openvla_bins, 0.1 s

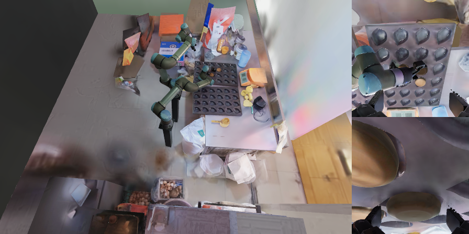R 508 -680 2358, 45 -25 86, -81 -52 27, 88. L 238 -831 2024, 50 45 74, 14 -88 45, 88. Camera 1828, 0 -46 -89

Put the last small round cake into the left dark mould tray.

123 129 115 128 128 128 255 128 128 128 128 128 128 254
